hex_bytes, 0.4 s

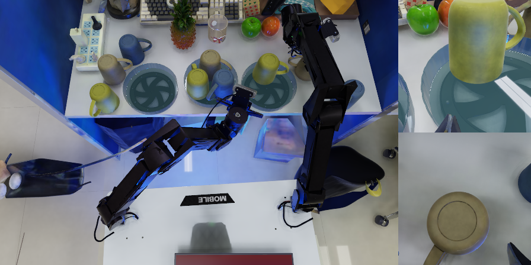R 390 789 561, 63 74 23, 34 0 -94, 87. L 167 872 444, 40 25 88, 91 -3 -41, 0. Camera 925, 0 95 32, 100 0 0

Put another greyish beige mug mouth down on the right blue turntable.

78880A9D67E181580B000800800800800800800FFF
